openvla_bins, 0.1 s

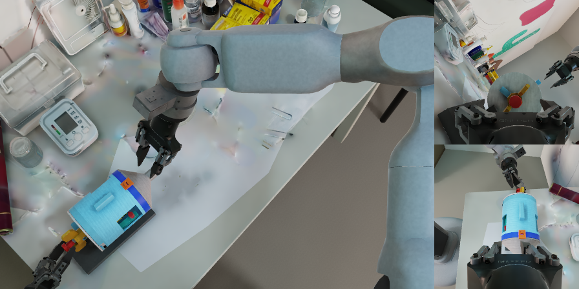R -143 49 1071, -34 64 69, -69 -67 28, 34. L -319 212 1162, 55 -81 18, 38 5 -92, 101. Camera 1280, 0 -35 -94

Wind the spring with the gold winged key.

128 128 128 128 128 128 85 129 128 129 115 141 115 255
